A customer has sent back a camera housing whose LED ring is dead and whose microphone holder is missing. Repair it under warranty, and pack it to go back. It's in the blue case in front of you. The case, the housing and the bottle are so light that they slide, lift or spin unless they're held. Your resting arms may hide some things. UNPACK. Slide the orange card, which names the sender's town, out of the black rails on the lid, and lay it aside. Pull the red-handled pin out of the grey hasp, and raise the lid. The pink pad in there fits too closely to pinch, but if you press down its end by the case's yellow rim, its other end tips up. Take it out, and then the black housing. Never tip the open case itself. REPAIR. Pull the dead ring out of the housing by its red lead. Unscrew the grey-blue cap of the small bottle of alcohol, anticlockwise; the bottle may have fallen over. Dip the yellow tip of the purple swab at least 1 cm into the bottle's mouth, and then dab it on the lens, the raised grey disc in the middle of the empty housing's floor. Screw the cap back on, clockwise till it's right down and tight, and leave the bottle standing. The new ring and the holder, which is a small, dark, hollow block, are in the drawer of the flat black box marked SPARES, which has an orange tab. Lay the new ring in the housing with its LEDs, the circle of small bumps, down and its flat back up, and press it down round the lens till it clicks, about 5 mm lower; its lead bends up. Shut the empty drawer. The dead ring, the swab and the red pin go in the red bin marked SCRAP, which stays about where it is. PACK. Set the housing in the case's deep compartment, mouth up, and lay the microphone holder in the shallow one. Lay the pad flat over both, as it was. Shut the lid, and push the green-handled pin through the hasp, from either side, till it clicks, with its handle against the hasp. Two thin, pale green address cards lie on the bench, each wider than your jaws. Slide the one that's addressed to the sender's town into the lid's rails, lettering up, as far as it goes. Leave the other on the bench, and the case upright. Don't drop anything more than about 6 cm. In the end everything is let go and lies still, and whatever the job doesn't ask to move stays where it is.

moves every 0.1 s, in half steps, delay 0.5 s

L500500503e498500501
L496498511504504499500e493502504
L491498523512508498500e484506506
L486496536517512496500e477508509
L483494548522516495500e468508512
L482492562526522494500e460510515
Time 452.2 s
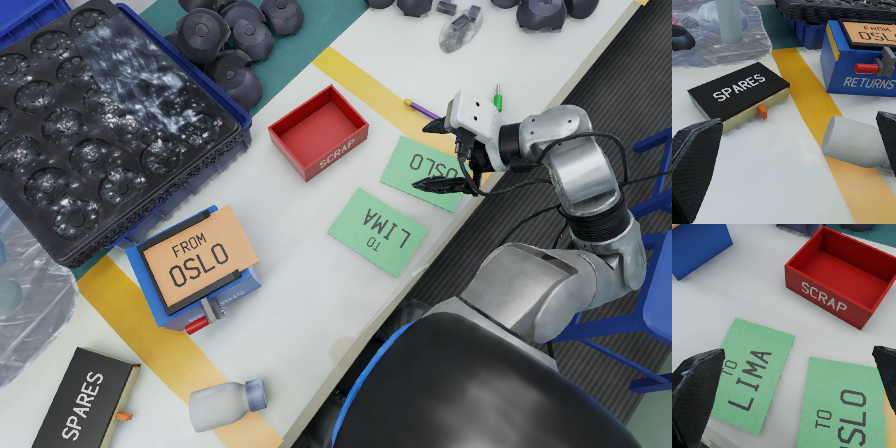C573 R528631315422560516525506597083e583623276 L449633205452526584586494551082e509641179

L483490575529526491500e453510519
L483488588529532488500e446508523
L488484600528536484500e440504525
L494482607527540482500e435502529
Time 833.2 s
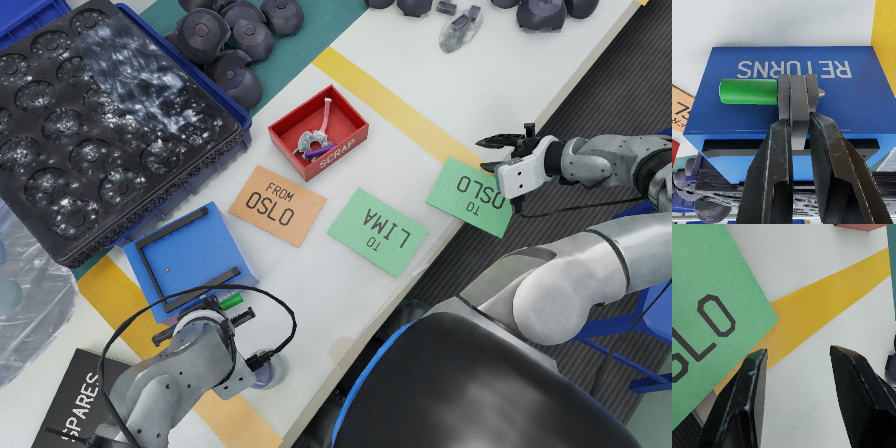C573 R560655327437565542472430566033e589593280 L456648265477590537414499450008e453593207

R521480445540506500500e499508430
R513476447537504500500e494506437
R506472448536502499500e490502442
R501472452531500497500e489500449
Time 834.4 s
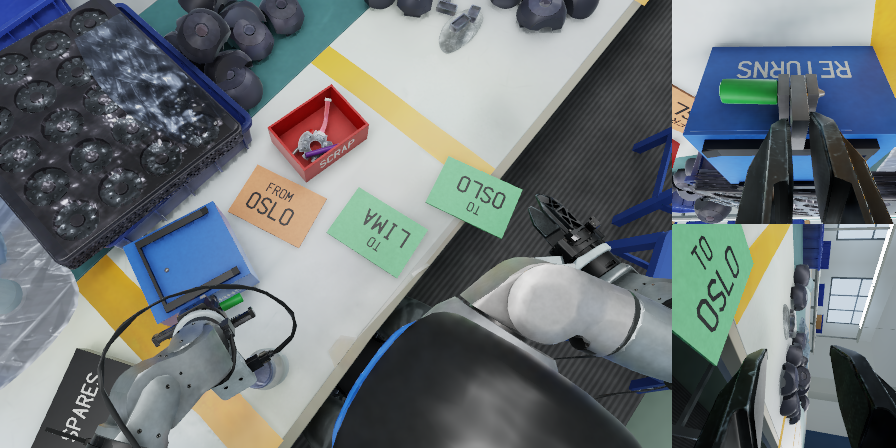C573 R575649305449519584492402517033e591600247 L456648265477590537414499450008e453593207

R502498496
hold
hold
hold
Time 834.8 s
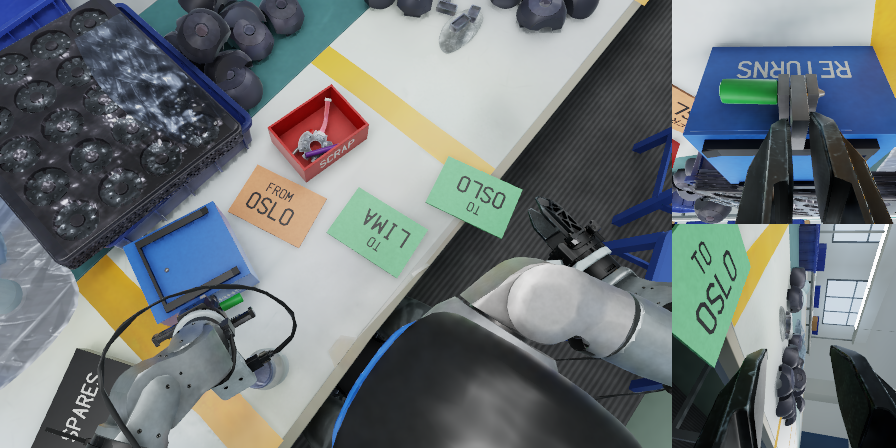C573 R575649305449518584492402516033e590600246 L456648265477590537414499450008e453593207

hold
hold
hold
hold
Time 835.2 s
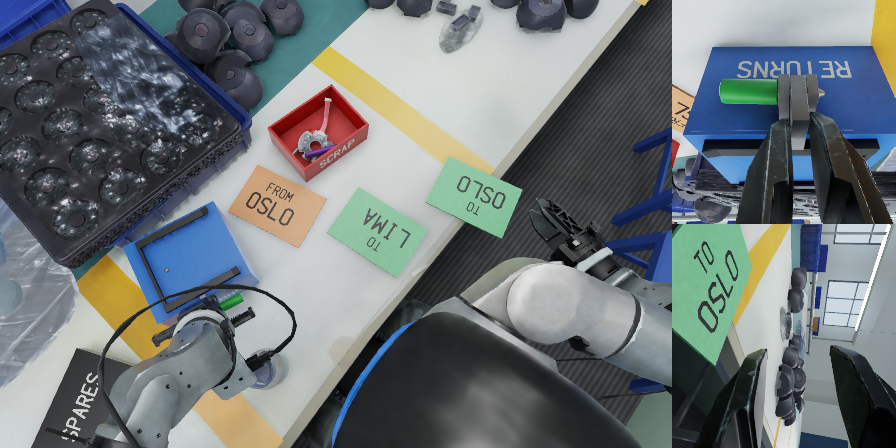C573 R575649304449519584490402516033e590600246 L456648265477590537414499450008e453593207

hold
R502512499
R502524499
R503534497
R505538496
R506538495
R506538495
R503532495
R503532495
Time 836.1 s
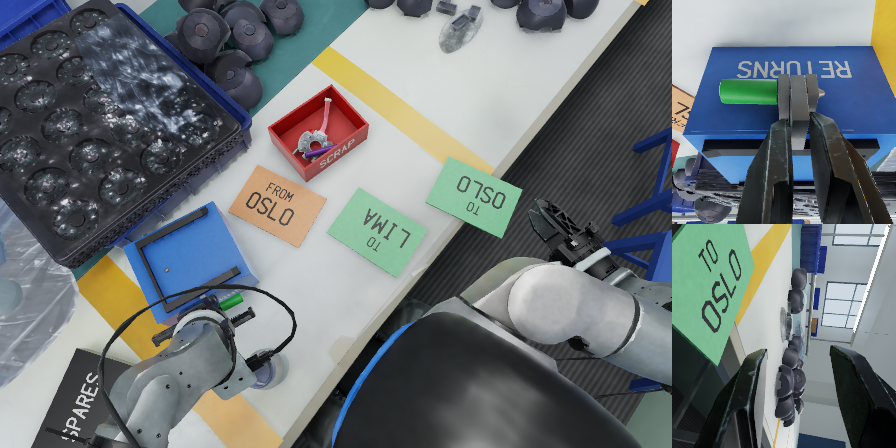C573 R575651304448518583490402515033e590602247 L456648265477590537414499450008e453593207

R503534495
R503538495
R503538495
R505540493
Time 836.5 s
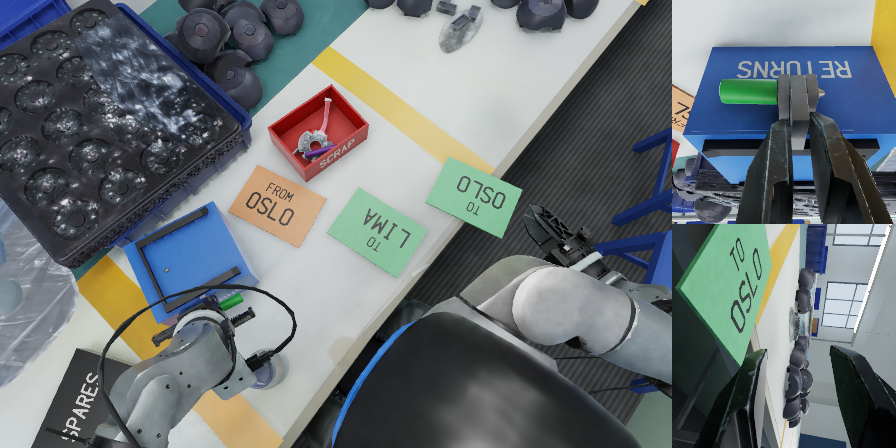C573 R576657304448519584490402516033e590607249 L456648265477590537414499450008e453593207

R505540493
R505534493
R497524503
R488516513
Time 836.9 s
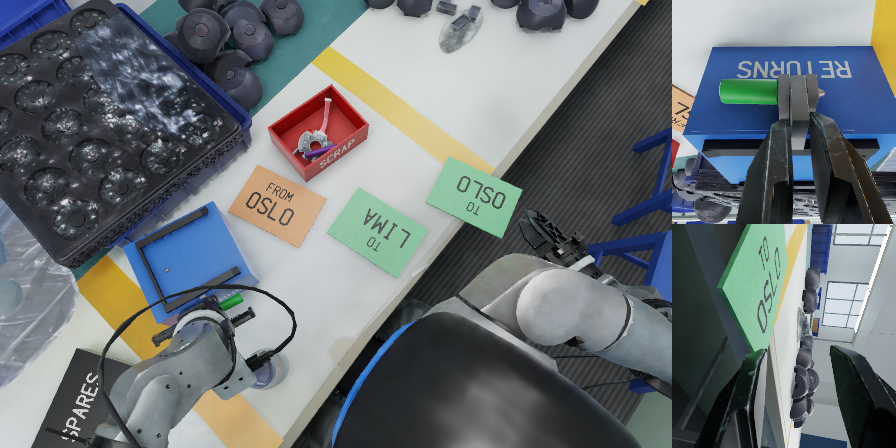C573 R576662304448518584490402515033e589612251 L456648265477590537414499450008e453593207

R481514521
R479512528
R481510530
R482508526
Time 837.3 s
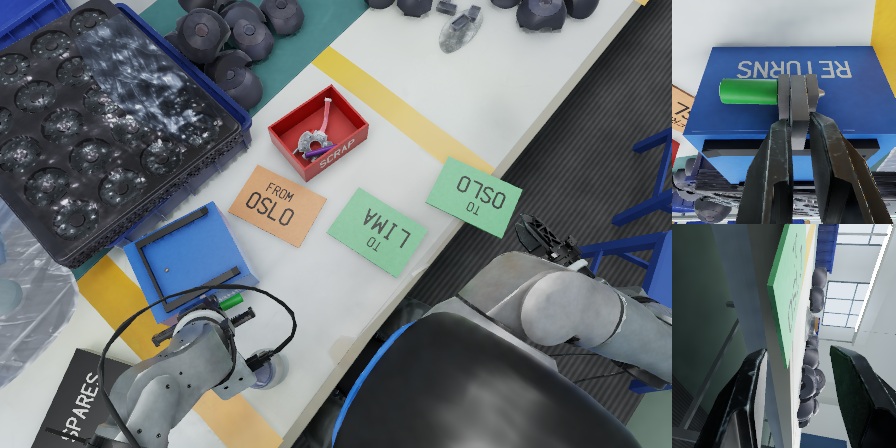C573 R577667304449518584490402515033e588616253 L456648265477590537414499450008e453593207

R487494516500500500480
R492478509500500500480
R494468505500500503490
R492466506
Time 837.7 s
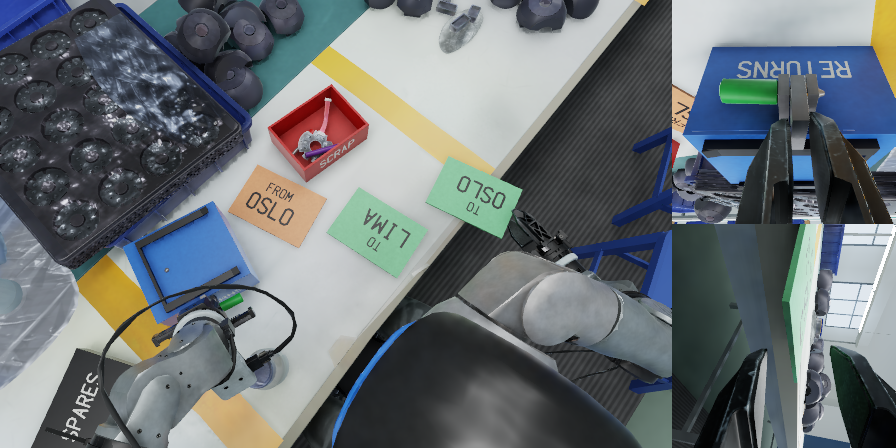C573 R574669308448519583490402516033e588618254 L456648265477590537414499450008e453593207

R491476505
R493486504
R495492504
R497496503500500500485
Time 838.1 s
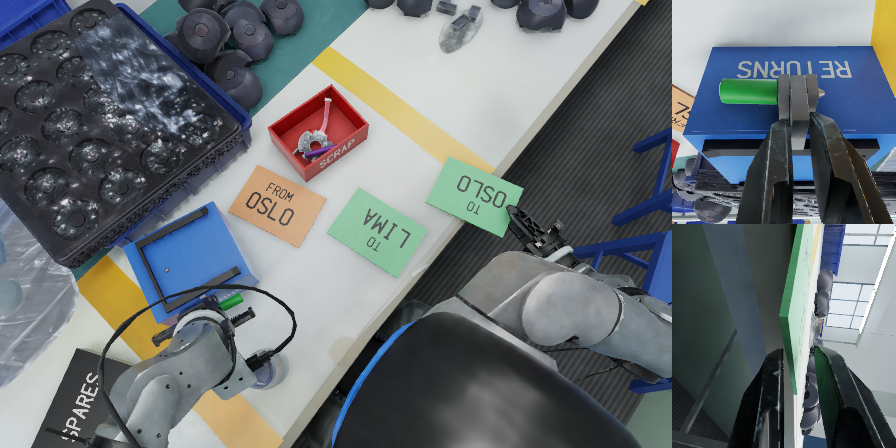C573 R573667310449520583489402517014e588616254 L456648265477590537414499450008e453593207

R497498503500500500485
hold
hold
hold
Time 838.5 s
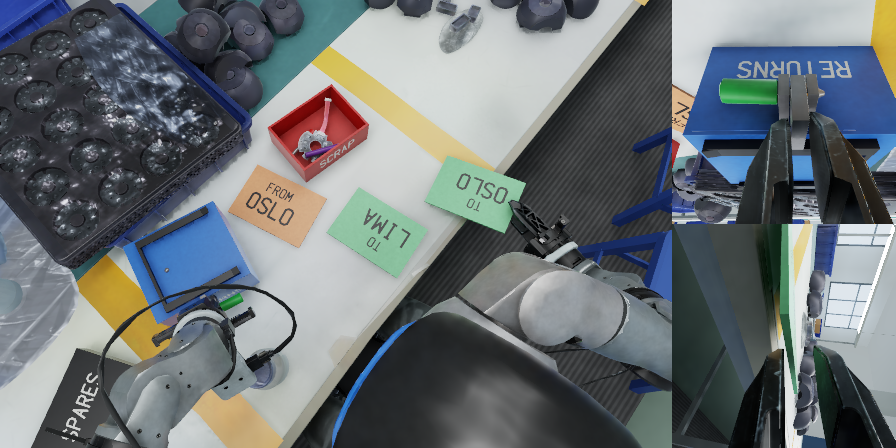C573 R572663310448519583490402516014e589613252 L456648265477590537414499450008e453593207

hold
R498488501
R498476501
R498468501
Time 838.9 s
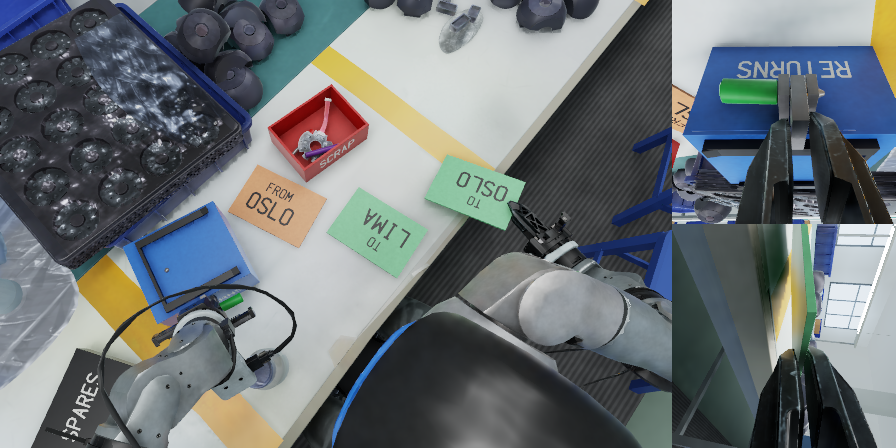C573 R572663310448519583490402516003e589612252 L456648265477590537414499450008e453593207

R497466503
R497466503
R497464503
R497468503
R491470502
R486470502
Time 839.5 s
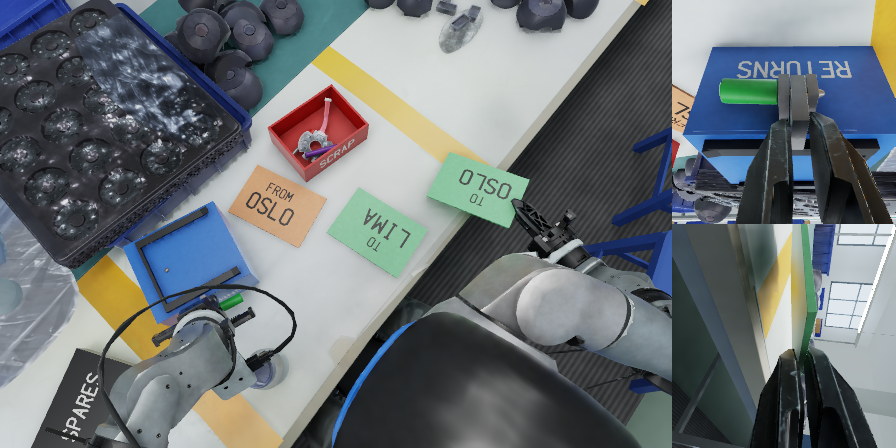C573 R572659310449520583489402517003e590609250 L456648265477590537414499450008e453593207

R483468501
R484472503
R490482503
R497492503
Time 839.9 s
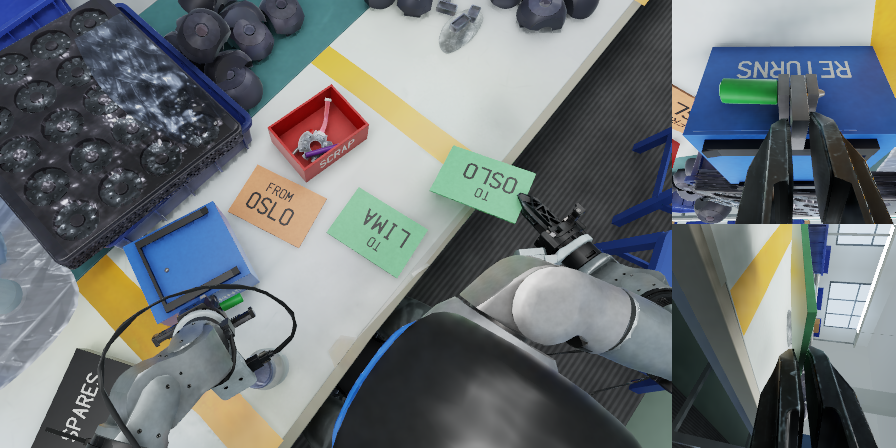C573 R572654310448520583489402517003e591605249 L456648265477590537414499450008e453593207

hold
hold
hold
hold
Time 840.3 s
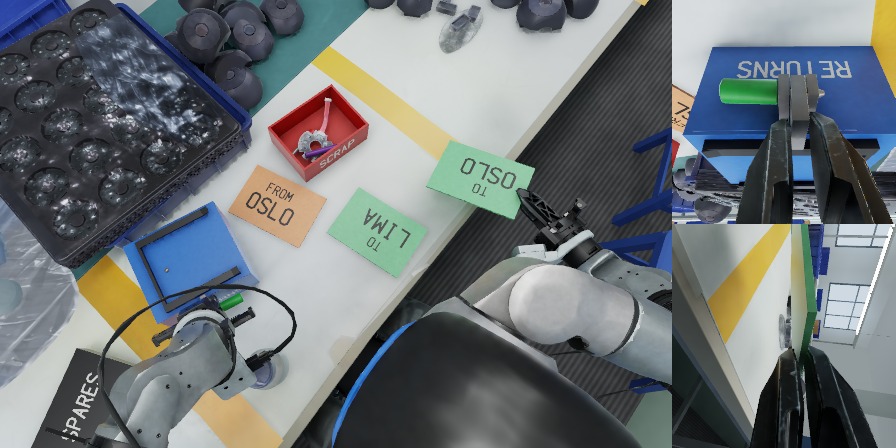C573 R569649310448520583489402517003e591601247 L456648265477590537414499450008e453593207

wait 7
R491502502500498503498e501502504
R470508507498490507498e502514512
R436518515495480512498e502530524
R401528516491468518498e501546538
R372528517491458518498e497556549
R350522512493450519498e491564560
R336510505496442517498e483566570
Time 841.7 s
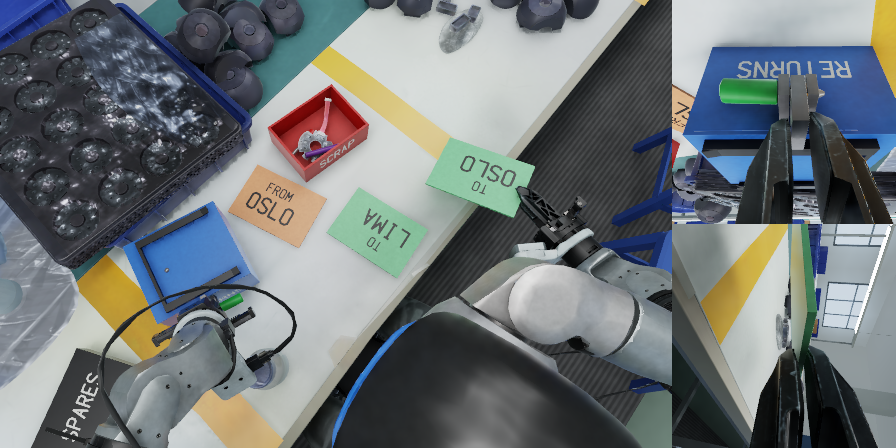C573 R568648311447518583491402516003e591603248 L456648265477590537414499450008e453593207

R327498494502438514498e474562577
R328484486508436509498e466558581
R337474478512436505498e459550582
R352464471518438503498e455540580
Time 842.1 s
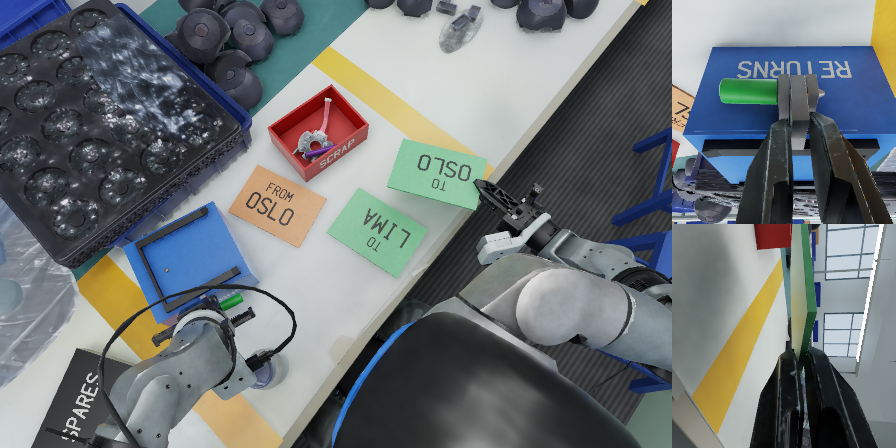C573 R551652315431514571498402517003e590610255 L456648265477590537414499450008e453593207

R371460468521444500498e453530574
R391462467524452498498e454522566
R413464469523460496498e460514555
R435468473520468496498e467506544
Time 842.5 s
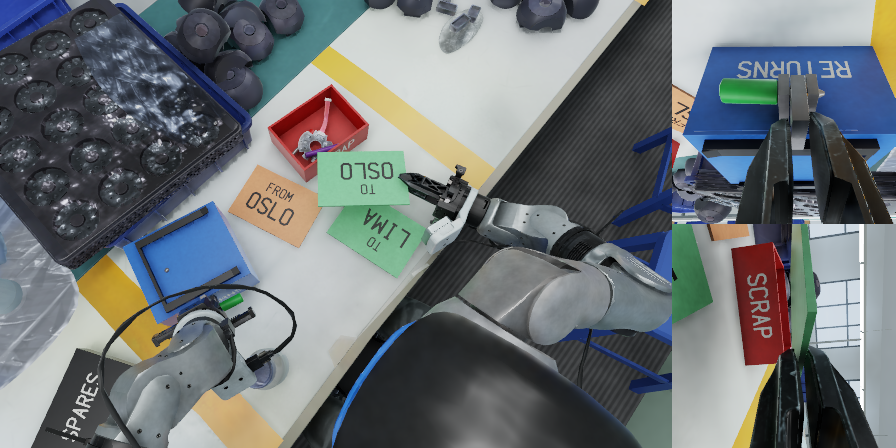C573 R517650316408505538501401514003e585622270 L456648265477590537414499450008e453593207

R458476481514478498498e478504529
R476484487508488501498e487502516
R485488492504494502498
R489490493504496502498
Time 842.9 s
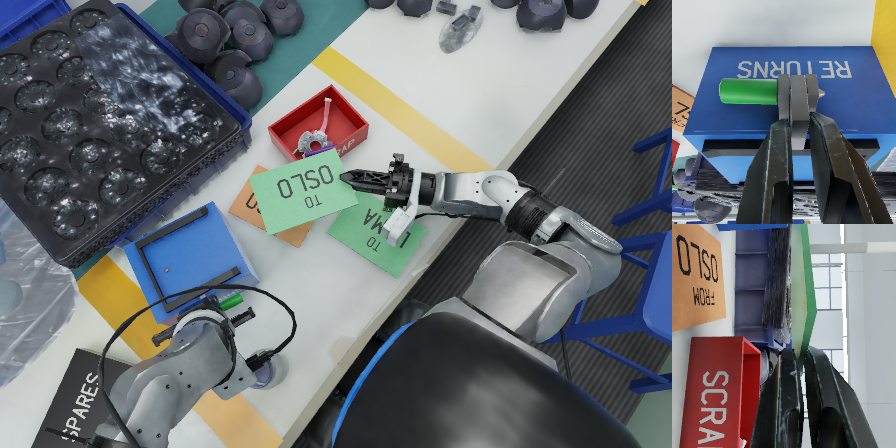C573 R498644312401502510498400500003e578627281 L456648265477590537414499450008e453593207

R490488495504496502498
R489486496504496505498
R489486496504496505498
R492490496
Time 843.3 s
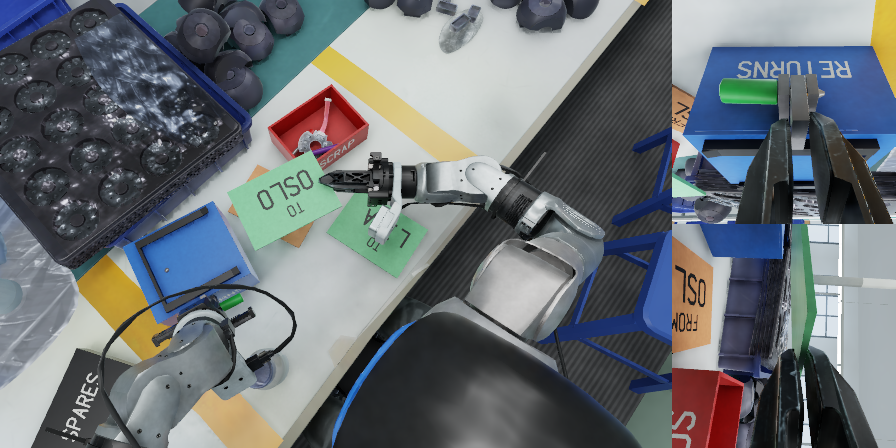C573 R494642310400504503496400496003e575628285 L456648265477590537414499450008e453593207

R496494498
R497496500
hold
hold
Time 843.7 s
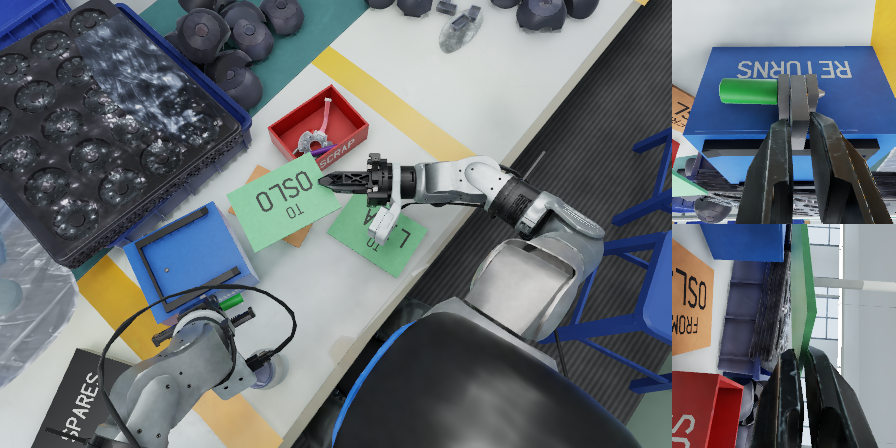C573 R493642310400504502496400495003e575628285 L456648265477590537414499450008e453593207

hold
hold
hold
R499508496499498498498
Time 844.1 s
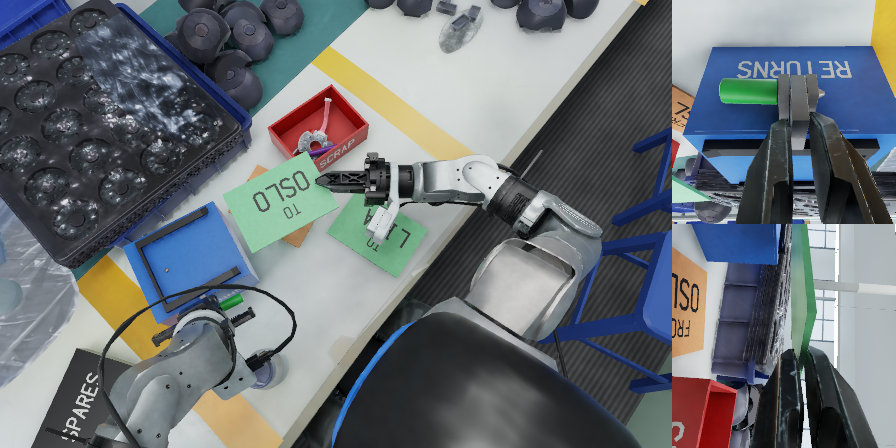C573 R492641309400503501497400494003e574628285 L456648265477590537414499450008e453593207

R495518491497496500498
R496516493
R499510496
R491508492
R481512487
R476516484
R481514487
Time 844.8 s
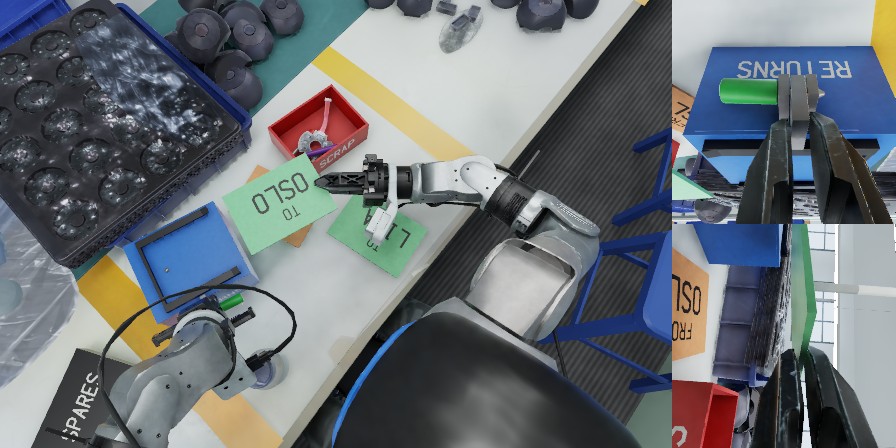C573 R492642309400503500497400495003e573628286 L456648265477590537414499450008e453593207

R491508492
R496504495
R488502492
R477504485498500501498
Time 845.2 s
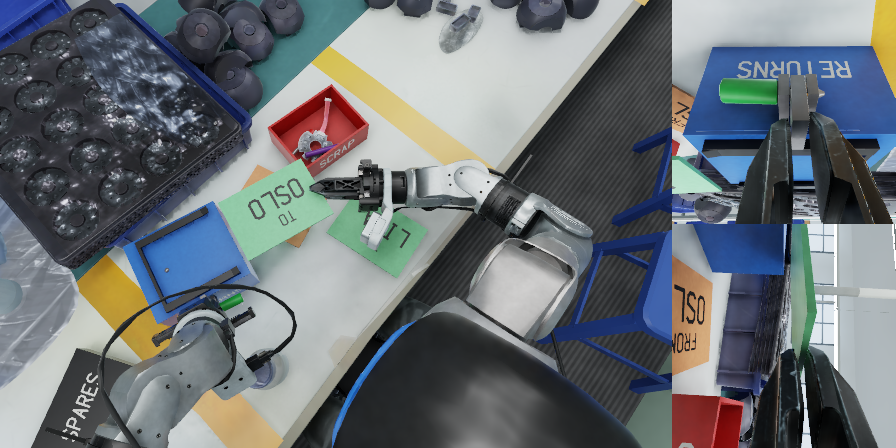C573 R490644307400502499498400496003e572630285 L456648265477590537414499450008e453593207

R470504481498500504498
R470504481
R476504484
R476502484498500501498
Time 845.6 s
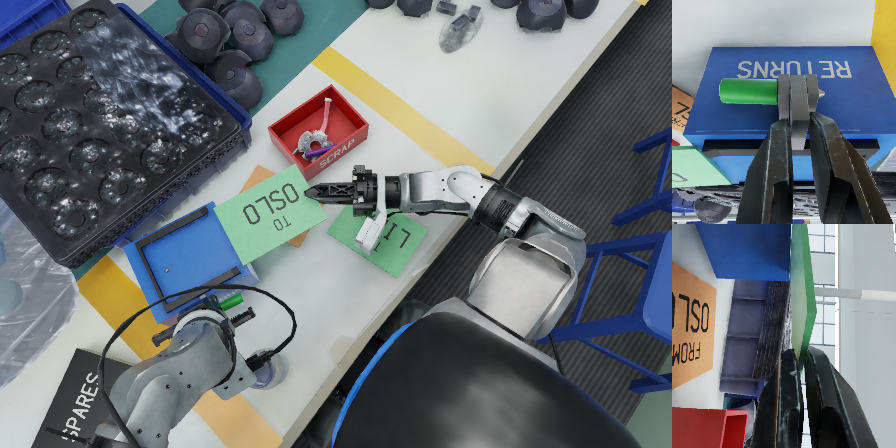C573 R488645306400503499497400495003e570632285 L456648265477590537414499450008e453593207

R473502484
R470502481
R468502480500500503498
R468502480
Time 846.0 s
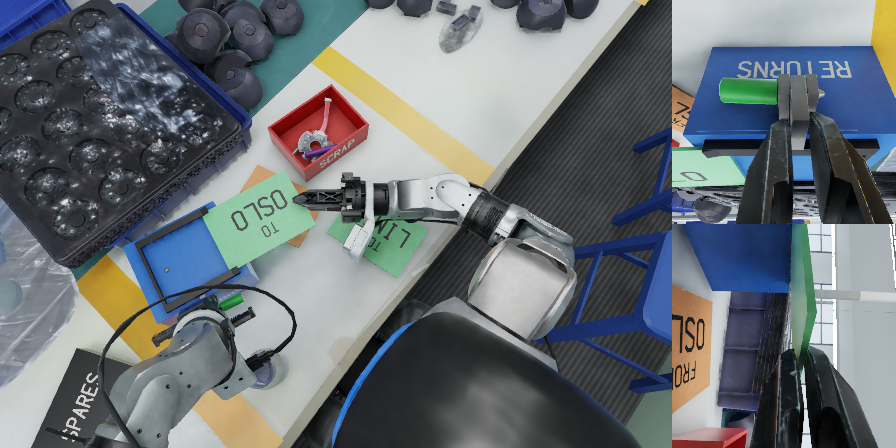C573 R483646304400501499499400496003e568634284 L456648265477590537414499450008e453593207

R468502480
R472502482
R473502484498498501498
R474500482
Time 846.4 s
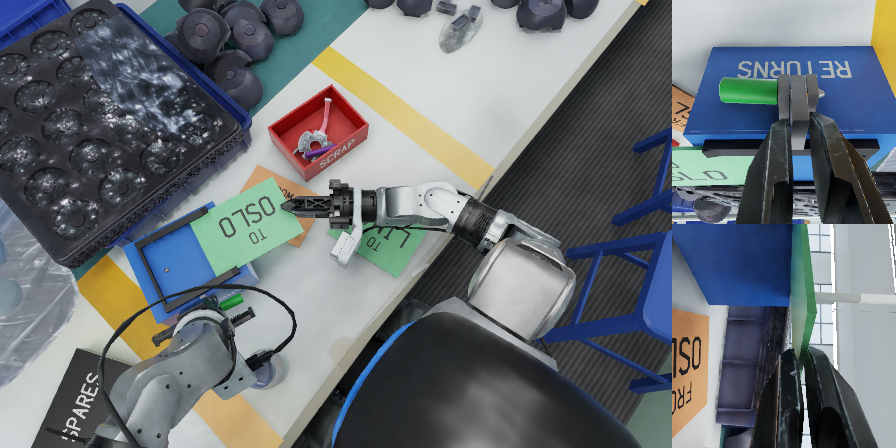C573 R479646301400500499500400497003e565636283 L456648265477590537414499450008e453593207

R476500484
R479500484
R479500484
R480500486
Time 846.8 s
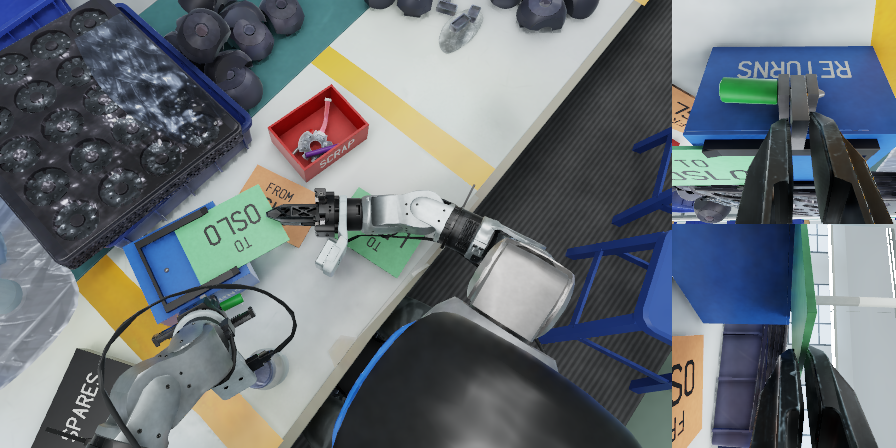C573 R474646298400499499501400497003e561639281 L456648265477590537414499449008e453593207

R481500487
R484500487
R484500487
R485498489
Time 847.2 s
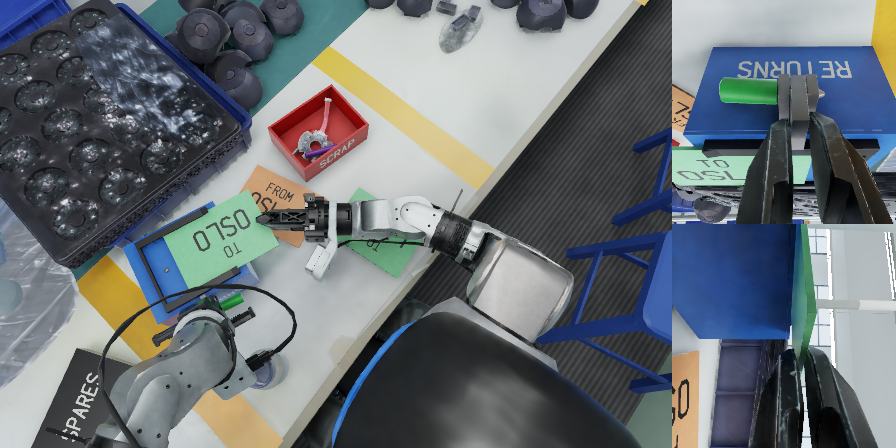C573 R470647296400498499502400498003e558640281 L456648265477590537414499449008e453593207

R484498487
R484498487
R485500489
R485500489
